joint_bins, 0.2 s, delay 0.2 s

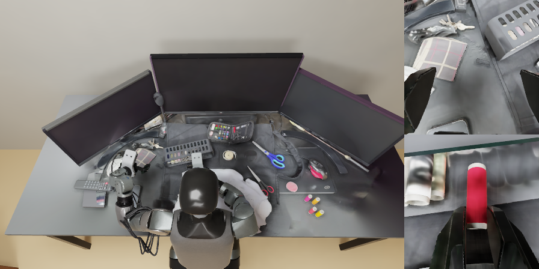R joints -62 -1 54 32 65 17 -51, 370 46 29, 80 8 -59, 12 -99 2, 16. L joints -21 55 37 -23 -5 83 -67, 282 298 172, 73 -25 -63, -30 -95 4, 82. Camera -188 -16 1130, 55 4 -83, 5 -100 -1

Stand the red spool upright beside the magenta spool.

132 123 129 106 132 135 112 0 128 128 128 128 128 128 128 255
